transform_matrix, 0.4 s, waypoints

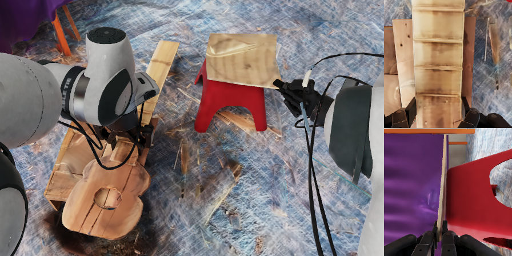R 639 -255 203, 65 76 0, 0 0 -100, 9. L 494 136 137, -8 2 -100, -23 -97 0, 65. Camera 3 -4 949, 56 -2 -83, -3 -100 1
right matrix: 0.760 -0.003 0.650 0.639 -0.650 0.004 0.760 -0.255 -0.005 -1.000 0.001 0.203; gripper: 0.009
left matrix: 0.970 -0.227 -0.082 0.494 -0.227 -0.974 0.016 0.136 -0.084 0.003 -0.996 0.137; gripper: 0.065

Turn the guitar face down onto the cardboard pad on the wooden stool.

right matrix: 0.836 -0.007 0.548 0.599 -0.548 0.003 0.836 -0.233 -0.008 -1.000 -0.001 0.228; gripper: 0.000
left matrix: 0.974 -0.204 -0.098 0.514 -0.211 -0.975 -0.067 0.130 -0.082 0.086 -0.993 0.283; gripper: 0.026
